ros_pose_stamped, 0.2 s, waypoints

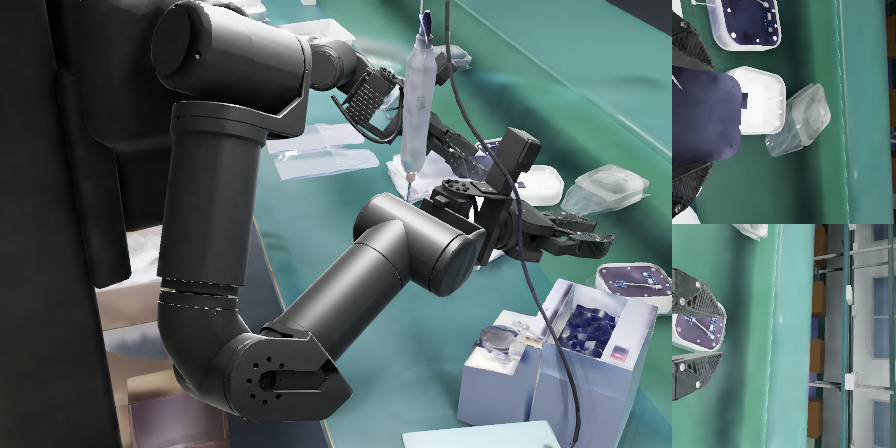R 477 -338 155, 93 -20 -30, -21 -98 0, 34. L 605 20 76, 73 -38 -57, -47 -88 0, 82. Camera -357 -933 754, 48 71 -51, 83 -56 0
right_pose: {position: {x: 0.4766, y: -0.3377, z: 0.1550}, orientation: {x: 0.803, y: -0.084, z: 0.587, w: 0.061}}
right_gripper: {position: 0.0342}
left_pose: {position: {x: 0.6046, y: 0.0200, z: 0.0756}, orientation: {x: 0.860, y: -0.215, z: 0.450, w: 0.111}}
left_gripper: {position: 0.0823}

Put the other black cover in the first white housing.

right_pose: {position: {x: 0.4766, y: -0.3377, z: 0.1551}, orientation: {x: 0.803, y: -0.083, z: 0.587, w: 0.062}}
right_gripper: {position: 0.0336}
left_pose: {position: {x: 0.6270, y: 0.0131, z: 0.0822}, orientation: {x: 0.857, y: -0.218, z: 0.453, w: 0.115}}
left_gripper: {position: 0.0699}
